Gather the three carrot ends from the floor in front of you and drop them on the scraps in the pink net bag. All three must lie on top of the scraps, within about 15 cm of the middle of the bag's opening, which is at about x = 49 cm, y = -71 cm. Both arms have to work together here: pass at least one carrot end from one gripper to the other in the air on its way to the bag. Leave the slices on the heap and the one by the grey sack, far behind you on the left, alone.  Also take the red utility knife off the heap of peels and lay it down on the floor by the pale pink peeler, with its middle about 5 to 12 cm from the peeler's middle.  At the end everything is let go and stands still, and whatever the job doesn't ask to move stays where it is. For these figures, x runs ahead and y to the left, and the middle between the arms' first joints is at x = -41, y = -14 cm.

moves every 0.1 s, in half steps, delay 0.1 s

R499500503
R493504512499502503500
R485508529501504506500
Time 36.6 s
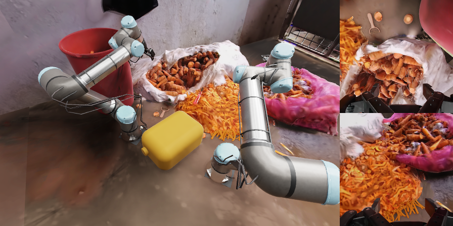C545 R630650445521589540589499454088 L460649528521589540411500546087

R474512548500508509500
R460518570500510513500
R445524590500514518500
R428532606499516521500
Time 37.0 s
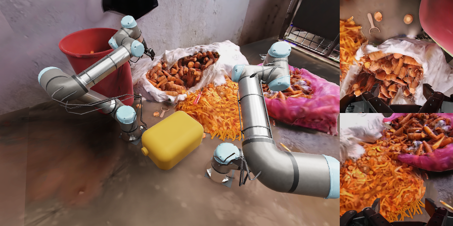C545 R627652450519590539588502452088 L460649528521589540411500546087

R412540623498520523500
R393550634497522526500
R373560643496526529500
R351568649494528529500
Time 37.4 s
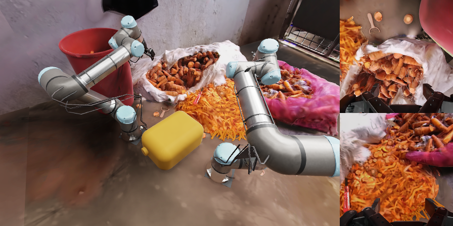C545 R620656462515592537584509446088 L460649528521589540411500546087

R332578651492530530500
R312588650489532529500
R293598643487534528500
R335578606489526523500
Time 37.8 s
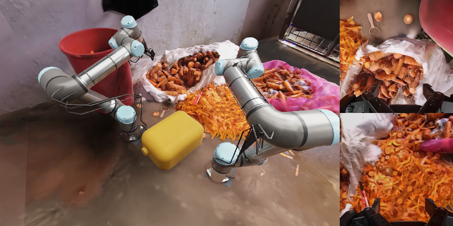C545 R599666482507594533574518435088 L460649528521589540411500546087

R323586598488528521500
R307596588485530520500
R279612585483534521500
R320592564485528516500
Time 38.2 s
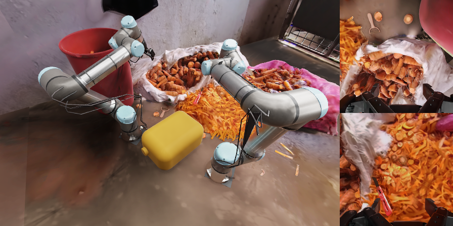C545 R577677495501596527563520425088 L460649528521589540411500546087

R303602556484530514500
R290612543484532514500
R266628534482536513500
R312604522485528509500
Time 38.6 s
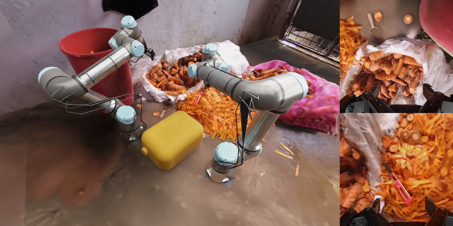C545 R553689503498598521552519416088 L460649528521589540411500546087

R301612509484530508500
R295620496483532506500
R280634481483534506500
R326608482486528504500
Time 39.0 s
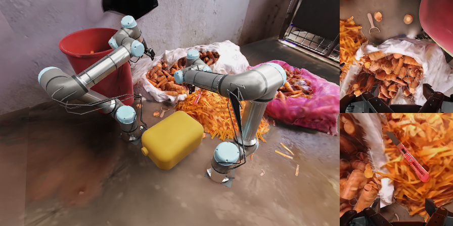C545 R528703504497599514540514409088 L460649528521589540411500546087

R323612470486528502500
R327614459487528501500
R319624448487530500500
R319628439486530498500
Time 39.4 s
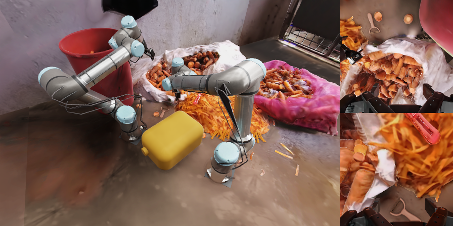C545 R509716502497600509529510405088 L460649528521589540411500546087

R329626432488530497500
R346616430488526497500
R367604432489524496500
R390588439492520497500
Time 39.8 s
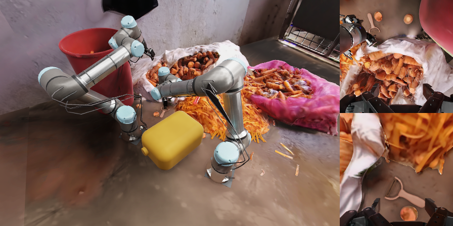C545 R486732494499600503516504401088 L460649528521589540411500546087

R415572449494516496500
R438552463496512497500
R462534476497508499500
R478518486
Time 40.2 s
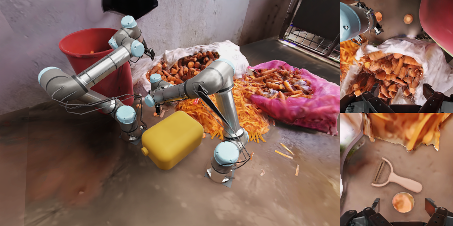C545 R475741487500600501509501400088 L460649528521589540411500546087

R488510493
R494504496
R495502498
R496502497
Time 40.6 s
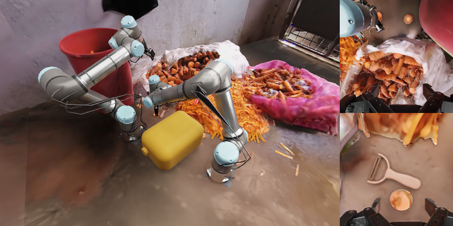C545 R473743486500600500507500400088 L460649528521589540411500546087

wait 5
R500504500
R498508501
R496510502
R496512502
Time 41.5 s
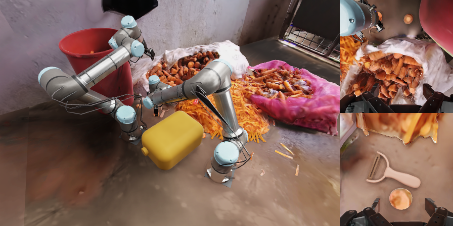C545 R472744486500600500507500400088 L460649528521589540411500546087

R496512502
R496510502
R496508502
R496508502
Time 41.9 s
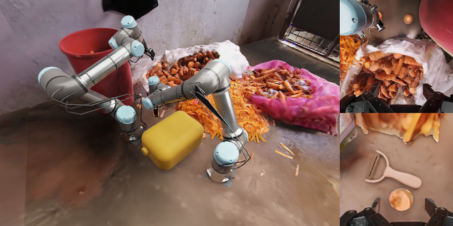C545 R472745486500600500507500400088 L460649528521589540411500546087

R496508502
R496508502
R496508502
R496506502
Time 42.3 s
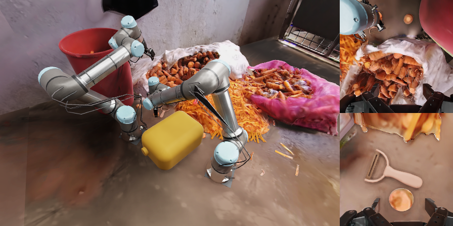C545 R472746486500600500507500400088 L460649528521589540411500546087

R498506501
R498506501
R498506501
R498506501
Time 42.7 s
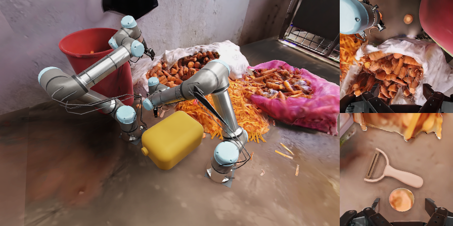C545 R471747486500600500507500400088 L460649528521589540411500546087

R500506500
R500506500
R500504500
R500504500
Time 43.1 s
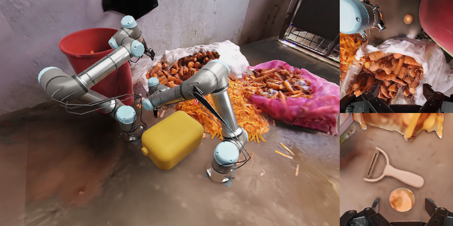C545 R471748486500600500507500400088 L460649528521589540411500546087

R500504500500500500460
R500502500500500500460
R500502500500500500460
hold
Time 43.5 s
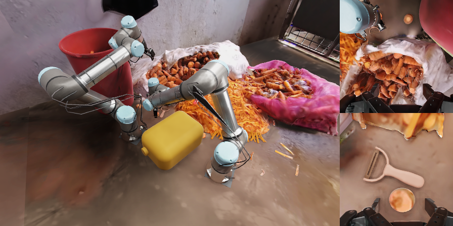C545 R471748486500600500507500400080 L460649528521589540411500546087

R502500499500500500460
R500500500500500500460
R502500499500500500460
R502500499500500500460
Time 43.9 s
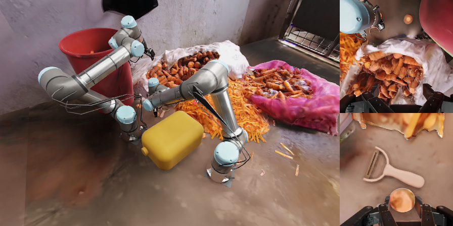C545 R471748486500600500507500400052 L460649528521589540411500546087

R503476501500500500460
R504452503
R510408507504494503490
R513368514508490507490
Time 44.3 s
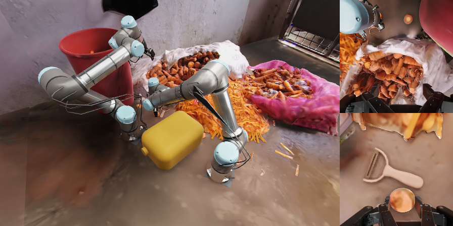C545 R471748486500600500507500400052 L460649528521589540411500546087

R521338517518482514490
R527320520525474519490
R525356517521478517490
R530354517527474520490
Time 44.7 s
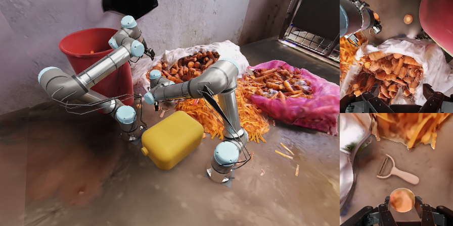C545 R473729488495600505514506401052 L460649528521589540411500546087

R531348519529470524490
R533338520535466528490
R536326521539462531490
R536324521539460532490
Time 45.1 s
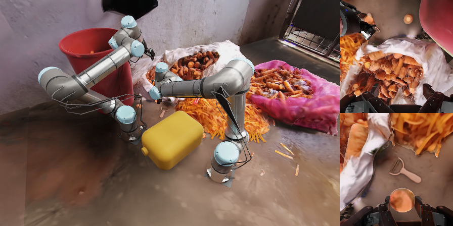C545 R476712490484598515525519405052 L460649528521589540411500546087

R536324521541458532490
R535326519541458532490
R535328519542458533490
R535330519542458533490
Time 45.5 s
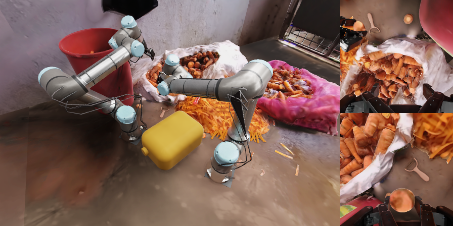C545 R480691492468591527536538415052 L460649528521589540411500546087

R533332518542458533490
R533332518542458533490
R533332518542458533490
R531330519542458533490
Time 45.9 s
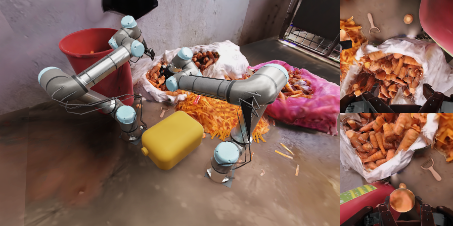C545 R484671494450580534543557430052 L460649528521589540411500546087

R531328519542458533490
R529322520542458533490
R527318520542458533490
R522358514532468525490
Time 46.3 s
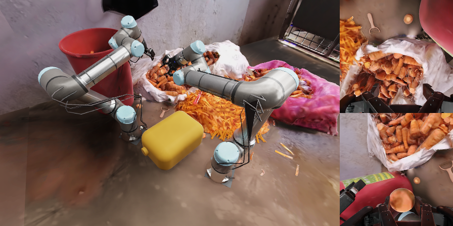C545 R487651497434566536545573449052 L460649528521589540411500546087

R520354515532468525490
R518348516532468527490
R516330519535464528490
R512316521538462529490
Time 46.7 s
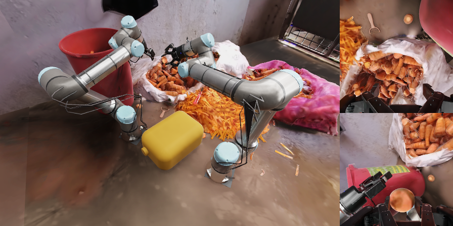C545 R489636498423554534543583464052 L460649528521589540411500546087

R510354517530472521490
R501354517526476519490
R493352519524478518490
R484368518517484512490
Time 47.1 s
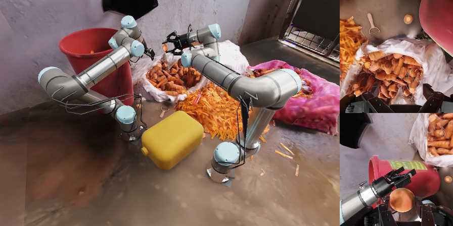C545 R490614501413540529537591483052 L460649528521589540411500546087

R477382517511488510490
R482418513507494506490
R486448509
R494470505
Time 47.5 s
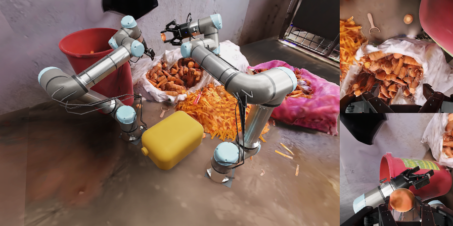C545 R488600503410535526533594490052 L460649528521589540411500546087

R496484502
R498490501
R500494500
hold
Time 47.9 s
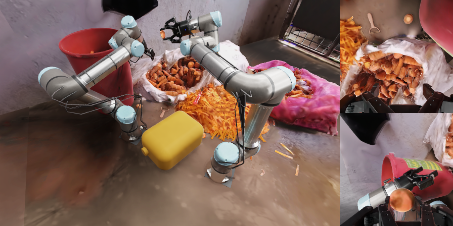C545 R487598503410534526533594491052 L460649528521589540411500546087

hold
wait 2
L511482490
L522464481
L540430464500502500500
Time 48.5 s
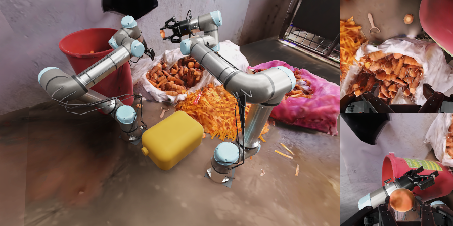C545 R487597503410534526533594491052 L460649528521589540411500546087

L556402450501504497500
L557400447503520492500
L552406451507534486500
L546420457509546481500
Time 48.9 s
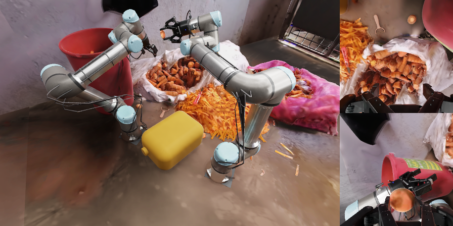C545 R487598503410534526533594491052 L465641524522589540412501547087

L540430462510554478500
L537438465511558477500
L534442469513560476500
L530444470512560474500
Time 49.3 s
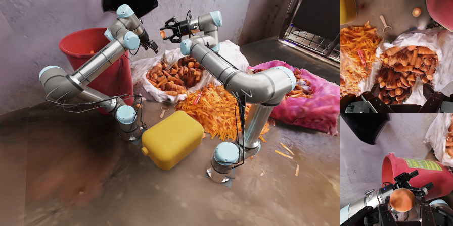C545 R487597503410534526533594491052 L471631518539585536425506566087

L531446472512560474500
L529448473512560474500
L530448475512562474500
L528450476512562474500
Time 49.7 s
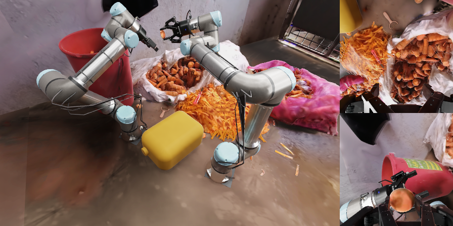C545 R487597503410534526533594491052 L475625515555578528445510583087

L528450476512562474500
L528448474512562474500
L528448474512560474500
L528448474512560474500
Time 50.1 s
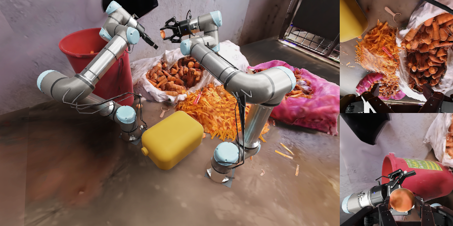C545 R487597503410534526533594491052 L479619511569571515469510595087

L529448473512560474500
L529446473511560475500
L531444472511560475500
L530444475511558475500
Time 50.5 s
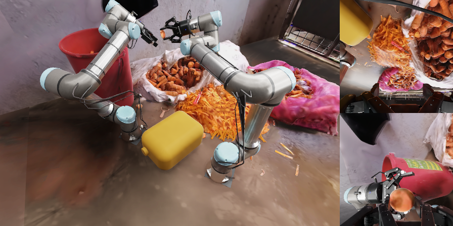C545 R487597503410534526533594491052 L482613508578563499495507600087

L530444475511556475500
L533442476509546481500
L536438477506536484500
L535442479504524489500
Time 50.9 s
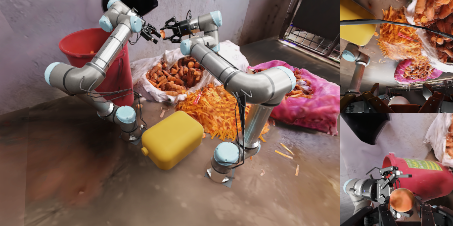C545 R487597503410534526533594491052 L486607505581556483519502598087

L534446482503514492500
L525460488501508497500
L516474492
L509486496
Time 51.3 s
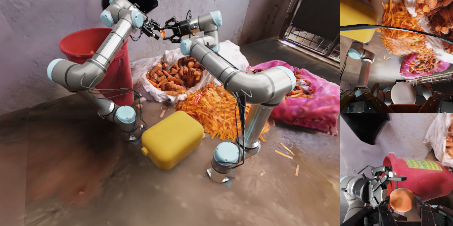C545 R487597503410534526533594491052 L490600503582553478526500596087

L504492498
hold
hold
hold
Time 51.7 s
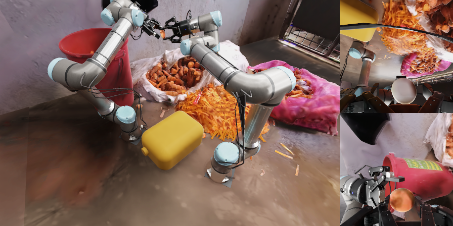C545 R487597503410534526533594491052 L491599502581553477527500596087

hold
hold
hold
L501502502499500498488
L502502504501500497488
